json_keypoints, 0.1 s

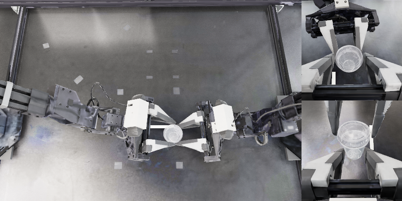R -35 -74 60, -8 94 -33, 100 8 0, 32. L -35 -58 99, -7 -89 -45, -100 7 1, 49. Camera -172 -11 774, 31 1 -95, 0 -100 -1
{"right": {"points": [-25.3, -186.5, 99.4, -60.3, -75.8, 59.5, -9.0, -71.6, 59.5]}, "left": {"points": [-26.8, 48.9, 153.2, -69.0, -55.6, 99.5, -0.5, -60.4, 99.0]}}

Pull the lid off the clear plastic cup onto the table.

{"right": {"points": [-25.4, -186.6, 99.2, -58.9, -75.8, 59.4, -10.9, -71.8, 59.3]}, "left": {"points": [-26.7, 48.0, 161.4, -67.7, -57.5, 109.8, -2.2, -62.2, 109.3]}}
